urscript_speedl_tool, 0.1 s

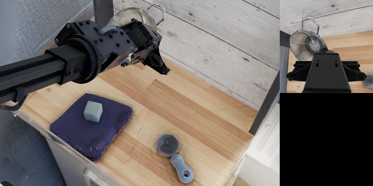R 11 468 387, 22 78 58, 75 25 -62, 5. Camera 576, 0 83 55, 100 0 0

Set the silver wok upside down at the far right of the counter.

speedl(in_tool([0.037, 0.060, -0.016, -0.38, 0.70, -0.84]), a=5)
rq_move(255)
